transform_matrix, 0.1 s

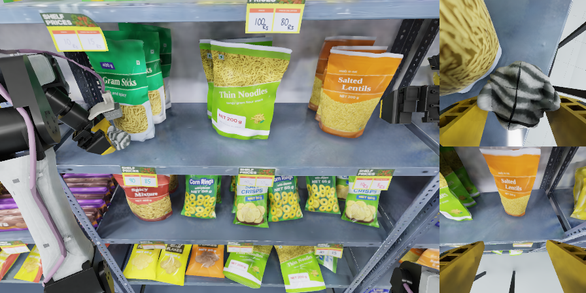R 271 -327 203, 83 -1 -55, -2 -100 -1, 94. L 372 373 48, 21 -48 -85, -92 -40 0, 76. Camera -137 47 427, 79 3 -62, 2 -100 -1
right matrix: 0.550 -0.019 0.835 0.271 -0.020 -1.000 -0.010 -0.327 0.835 -0.011 -0.550 0.203; gripper: 0.094
left matrix: 0.340 -0.918 0.206 0.372 -0.779 -0.398 -0.485 0.373 0.527 0.004 -0.850 0.048; gripper: 0.076

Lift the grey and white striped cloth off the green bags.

left matrix: 0.353 -0.907 0.231 0.354 -0.755 -0.421 -0.503 0.345 0.553 0.003 -0.833 0.044; gripper: 0.072
